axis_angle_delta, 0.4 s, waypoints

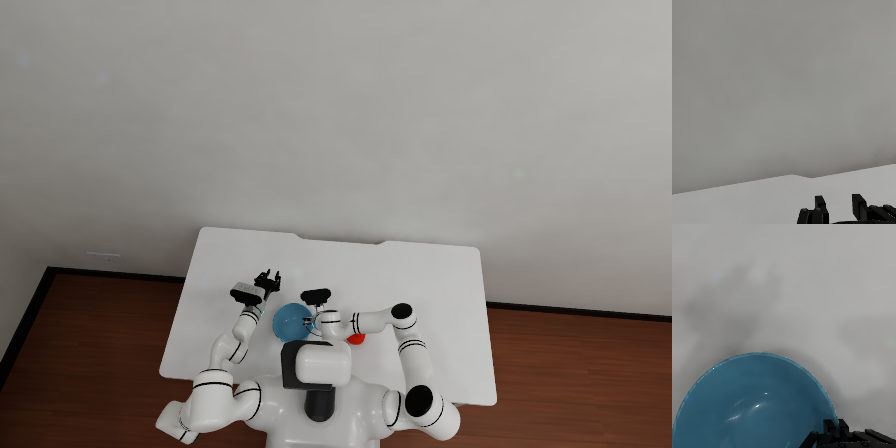R 320 65 67, 29 24 -93, 24 -96 -17, 5. L 429 207 214, 88 -17 -44, -19 -98 -1, 28. Camera -84 -26 1471, 50 2 -87, 6 -100 1

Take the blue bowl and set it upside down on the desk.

right position: 3.1 -4.1 8.2; rotation: 0.24 -0.97 -0.02 20.8; gripper: 0.0
left position: -2.8 -5.1 3.3; rotation: 0.03 0.99 0.15 26.5; gripper: 2.8
